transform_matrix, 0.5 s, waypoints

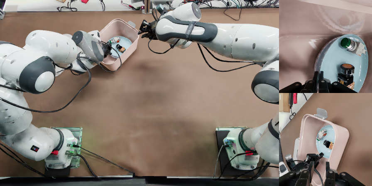R 571 40 254, 24 65 -72, -25 -68 -69, 24. L 577 260 56, 31 -26 -91, 70 -59 41, 2. Camera -46 37 1051, 32 2 -95, 0 -100 -2
right matrix: 0.938 -0.254 0.237 0.571 -0.347 -0.676 0.650 0.040 -0.005 -0.692 -0.722 0.254; gripper: 0.024
left matrix: 0.643 0.699 0.313 0.577 0.766 -0.587 -0.261 0.260 0.001 0.408 -0.913 0.056; gripper: 0.002

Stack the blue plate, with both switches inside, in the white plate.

right matrix: 0.939 -0.252 0.236 0.571 -0.345 -0.677 0.650 0.040 -0.005 -0.692 -0.722 0.254
left matrix: 0.644 0.697 0.315 0.578 0.765 -0.588 -0.263 0.259 0.001 0.410 -0.912 0.058; gripper: 0.000
